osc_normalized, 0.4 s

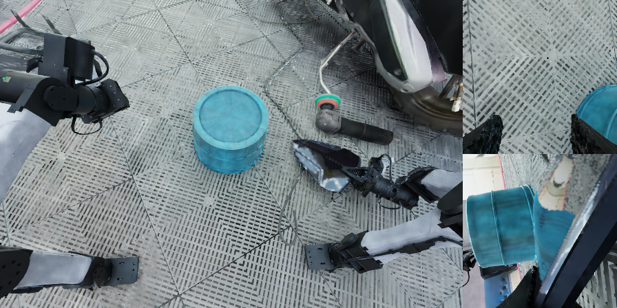R 252 -410 81, 62 72 -30, -24 -19 -95, 6. L 406 263 260, 54 -3 -84, 32 -92 23, 50. Camera 50 6 744, 39 -6 -92, -6 -100 4

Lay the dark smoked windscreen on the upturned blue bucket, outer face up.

[0.016, -0.007, 0.309, 0.015, -0.032, -0.014, 1.00, 0.000, 0.000, 0.000, 0.000, 0.000, 0.000, -0.10]
